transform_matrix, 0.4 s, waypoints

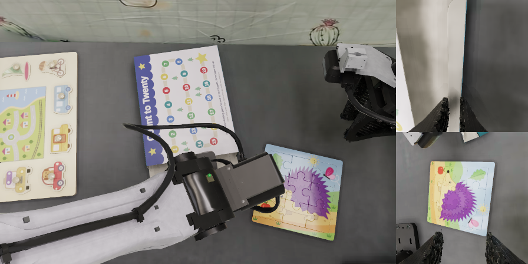R 231 -198 156, -29 41 -87, 91 -16 -39, 38. L 178 25 25, 34 4 -94, -92 -17 -34, 12. Camera 80 24 620, 29 -1 -96, -1 -100 0
right matrix: 0.299 0.908 -0.294 0.231 0.899 -0.165 0.405 -0.198 0.319 -0.385 -0.866 0.156; gripper: 0.038
left matrix: 0.171 -0.925 0.340 0.178 -0.985 -0.166 0.044 0.025 0.016 -0.343 -0.939 0.025; gripper: 0.012

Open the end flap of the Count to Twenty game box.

right matrix: 0.298 0.908 -0.293 0.231 0.899 -0.165 0.405 -0.198 0.319 -0.384 -0.866 0.156; gripper: 0.037
left matrix: 0.155 -0.950 0.270 0.172 -0.988 -0.146 0.054 0.024 -0.011 -0.275 -0.961 0.014
